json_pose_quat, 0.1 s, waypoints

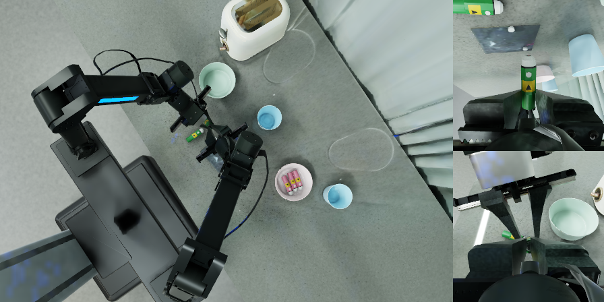R 341 80 156, 0 79 -61, 100 0 0, 4. L 342 95 130, 25 -80 -54, 97 20 15, 17. Camera 304 -56 1131, 4 5 -100, 82 -58 0
{"right": {"position": [0.341, 0.080, 0.156], "rotation": [0.311, -0.636, -0.635, -0.310], "gripper": 0.004}, "left": {"position": [0.342, 0.095, 0.130], "rotation": [0.409, 0.580, 0.659, -0.250], "gripper": 0.017}}

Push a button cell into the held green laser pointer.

{"right": {"position": [0.341, 0.075, 0.152], "rotation": [0.308, -0.639, -0.637, -0.303], "gripper": 0.003}, "left": {"position": [0.340, 0.098, 0.124], "rotation": [0.400, 0.581, 0.664, -0.248], "gripper": 0.000}}
